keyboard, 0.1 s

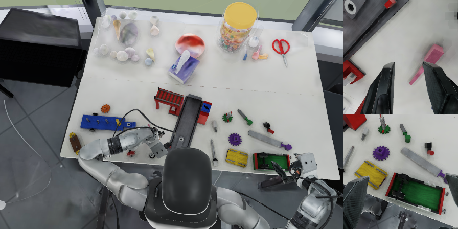R 414 808 171, -24 61 75, 96 1 30, 86. L -47 934 288, 20 95 22, -83 29 -47, 30. Camera 993, 2 92 39, 100 -2 0

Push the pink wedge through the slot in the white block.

L> a3 s4 e3 j3
